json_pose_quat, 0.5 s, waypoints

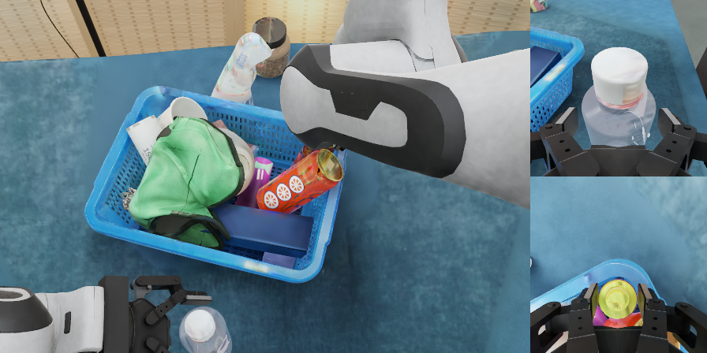R 618 -76 131, 7 11 -99, -69 -71 -13, 39. L 320 99 114, 11 -82 -56, -99 -13 0, 78. Camera 206 21 784, 46 0 -89, 1 -100 0
{"right": {"position": [0.618, -0.076, 0.131], "rotation": [0.064, -0.926, 0.372, -0.010], "gripper": 0.039}, "left": {"position": [0.320, 0.099, 0.114], "rotation": [0.311, 0.661, -0.584, 0.354], "gripper": 0.078}}

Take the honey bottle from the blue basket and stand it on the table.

{"right": {"position": [0.617, -0.076, 0.134], "rotation": [0.065, -0.926, 0.373, -0.010], "gripper": 0.000}, "left": {"rotation": [0.311, 0.662, -0.583, 0.354]}}
